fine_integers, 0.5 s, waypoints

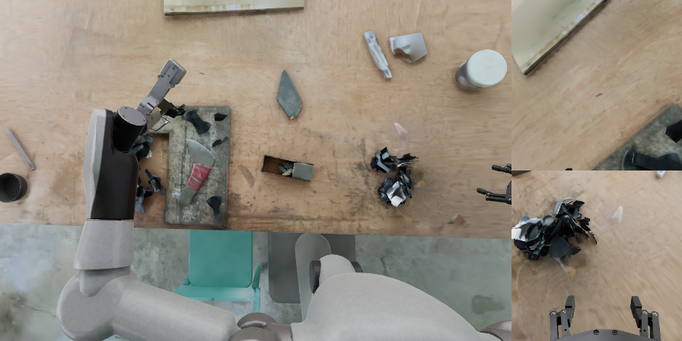R 299 -402 134, 39 58 -71, 82 -57 -3, 69. L 548 506 148, 54 -3 -84, -57 -74 -34, 69. Camera 301 192 855, 4 8 -100, -1 -100 -8
29870,-40195,13401,-23214,-11910,-9266,6940,54847,50561,14770,-26617,10344,-8061,6868

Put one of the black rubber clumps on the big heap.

29880,-40195,13395,-23216,-11911,-9275,6940,62517,24721,16673,-27210,11058,-12155,6915
